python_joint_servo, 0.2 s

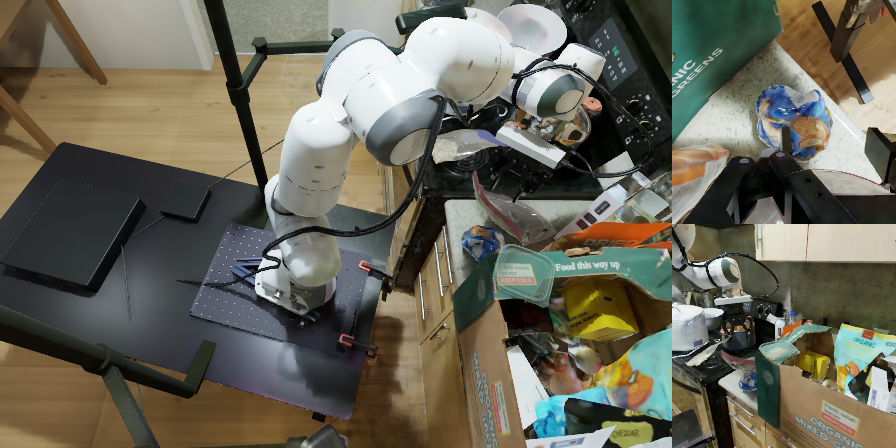R joints 35 11 4 -110 -15 101 -16, 436 269 701, -11 -39 -91, -87 49 -10, 56. Camera 161 -354 1513, -12 47 -88, 97 24 0
arm.servo_j([0.608, 0.199, 0.065, -1.915, -0.256, 1.763, -0.280])
arm.gripper.move(0.056)

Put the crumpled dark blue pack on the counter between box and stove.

arm.servo_j([0.606, 0.217, 0.063, -1.895, -0.244, 1.756, -0.266])
